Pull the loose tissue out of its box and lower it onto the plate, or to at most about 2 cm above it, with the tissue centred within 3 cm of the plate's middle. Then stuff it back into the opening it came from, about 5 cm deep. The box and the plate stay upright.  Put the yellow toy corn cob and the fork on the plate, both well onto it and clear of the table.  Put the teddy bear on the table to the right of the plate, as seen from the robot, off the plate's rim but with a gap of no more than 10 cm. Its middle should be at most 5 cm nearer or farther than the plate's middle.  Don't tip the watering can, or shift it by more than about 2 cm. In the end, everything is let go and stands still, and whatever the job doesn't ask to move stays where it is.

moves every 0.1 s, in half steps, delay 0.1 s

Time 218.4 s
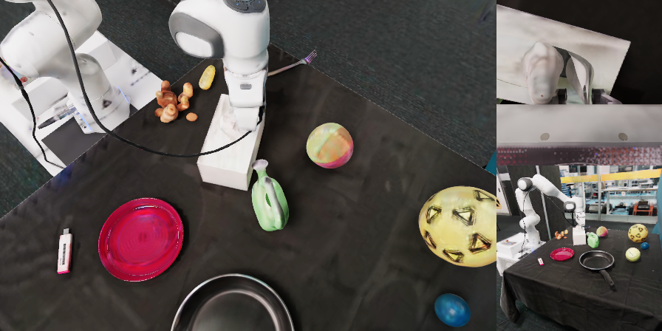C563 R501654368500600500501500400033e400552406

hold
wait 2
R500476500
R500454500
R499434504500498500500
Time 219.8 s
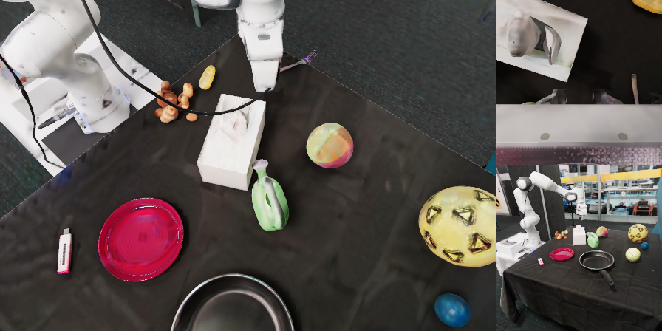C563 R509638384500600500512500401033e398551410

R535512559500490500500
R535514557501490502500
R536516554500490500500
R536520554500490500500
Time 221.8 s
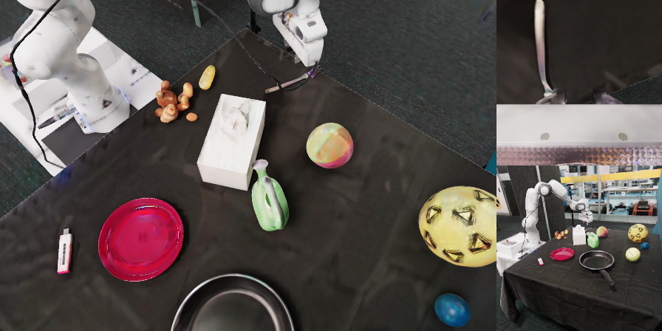C563 R534670427500600500543500410033e430563406

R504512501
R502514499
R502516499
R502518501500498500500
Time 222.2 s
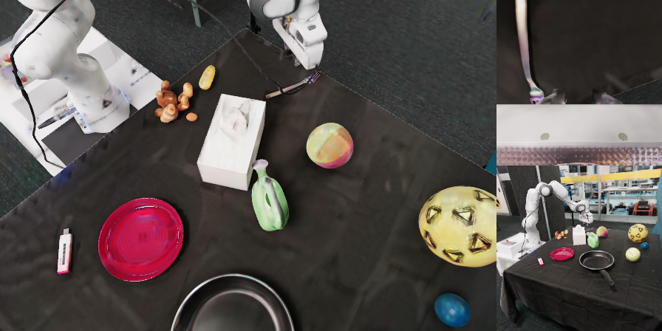C563 R534672428500600500544500410033e432565406

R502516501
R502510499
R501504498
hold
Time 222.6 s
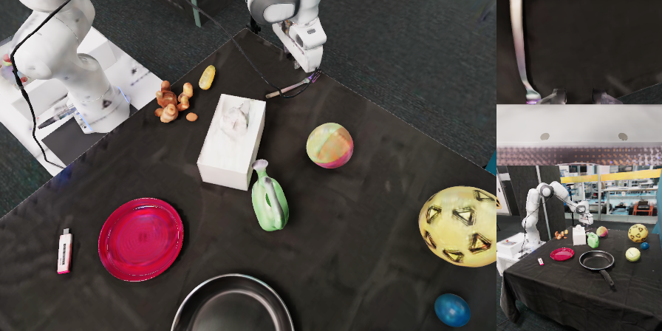C563 R534674428500600500545500411033e433565405

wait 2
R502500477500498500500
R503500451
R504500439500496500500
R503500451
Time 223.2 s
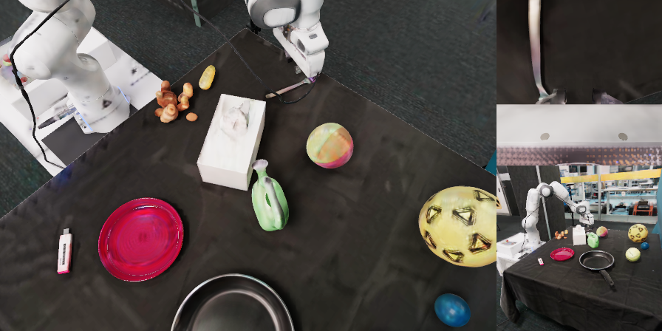C563 R535674419500600499546499411033e433565404

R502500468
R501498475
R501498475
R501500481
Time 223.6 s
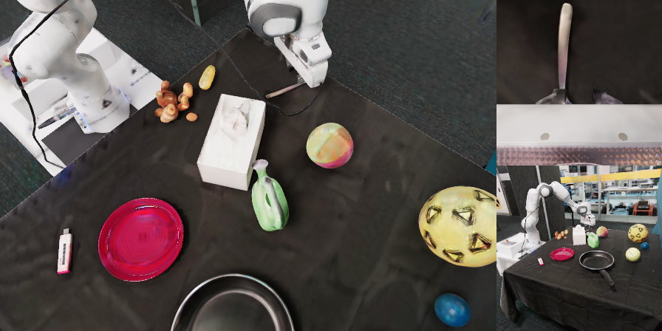C563 R535674413500600499547499412033e433565402

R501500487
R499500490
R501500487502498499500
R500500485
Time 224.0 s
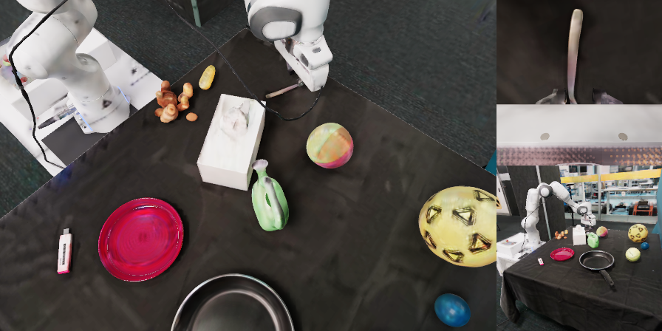C563 R535674410500600499547499412033e433565401

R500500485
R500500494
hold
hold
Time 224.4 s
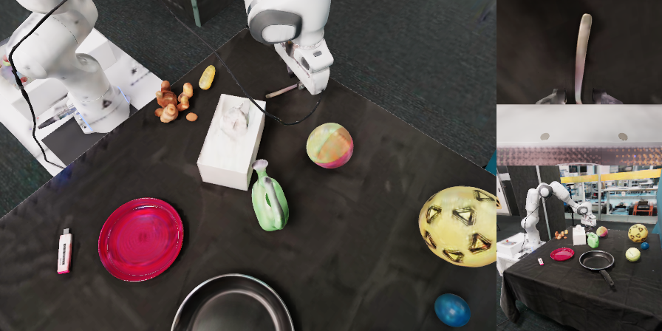C563 R536675409500600500548500412033e433566400

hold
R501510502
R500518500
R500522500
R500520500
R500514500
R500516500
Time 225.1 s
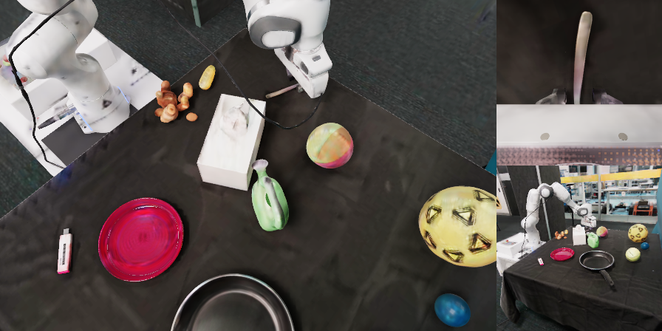C563 R535678409500600500548500412033e434567400

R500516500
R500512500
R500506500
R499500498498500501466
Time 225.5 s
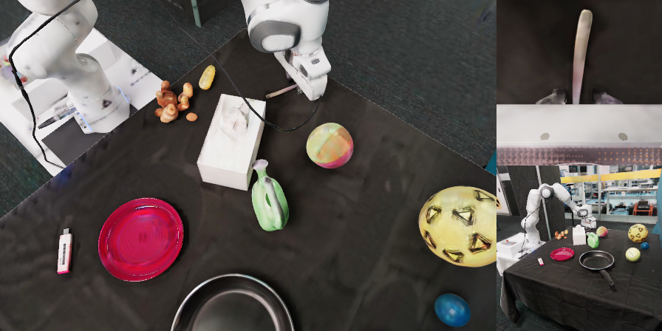C563 R535680409500600500548500412033e435568400

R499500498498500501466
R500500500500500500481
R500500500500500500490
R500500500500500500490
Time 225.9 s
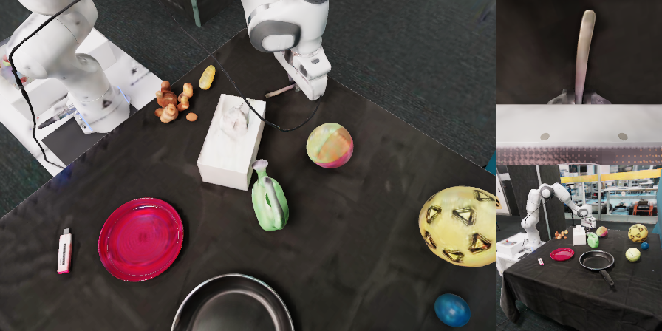C563 R535680409500600500548500412011e435567400

R500500500500500500490
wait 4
R500476500
R500452500
R495410497
R492390494
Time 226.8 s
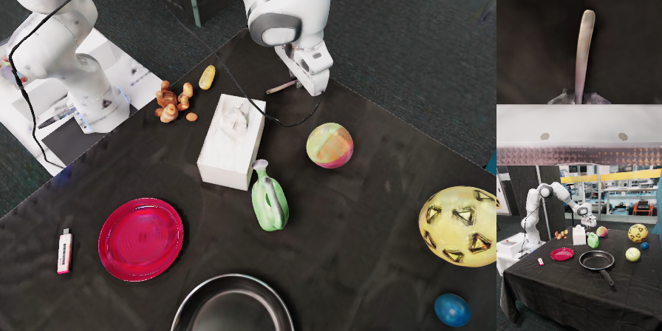C563 R536668408501600500548499412011e429563402

R482392480
R475406472
R462424454
R454428446
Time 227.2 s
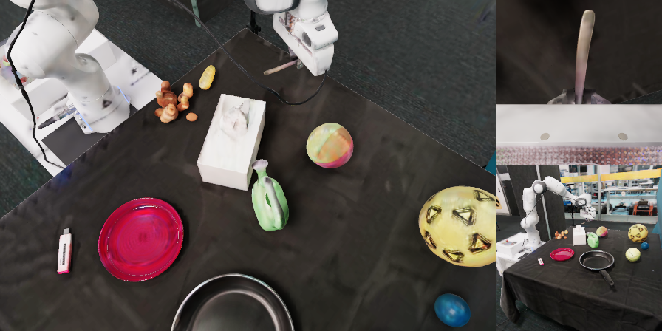C563 R530648401500600500548500412011e418557404

R451446445
R457464450
R460476455
R459478451
